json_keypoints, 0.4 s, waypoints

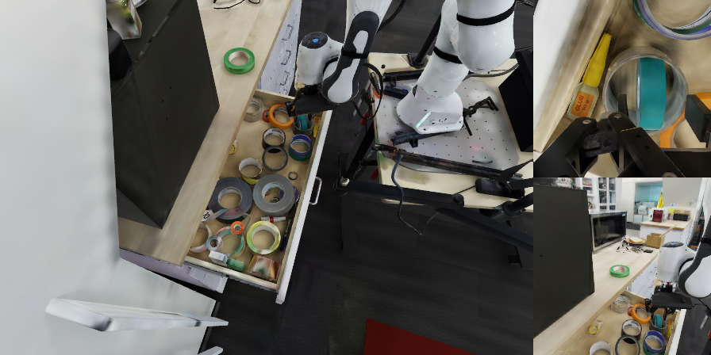R 399 11 -81, -1 0 -100, 97 24 -1, 48. Camera 479 715 798, 4 -45 -89, -100 -8 0
{"arm": {"points": [399.5, 10.7, 39.3, 366.1, 2.3, -80.5, 431.6, 18.8, -80.9]}}

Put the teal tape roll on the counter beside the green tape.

{"arm": {"points": [397.6, 9.0, 33.3, 386.0, 6.4, -86.7, 409.8, 12.5, -86.6]}}
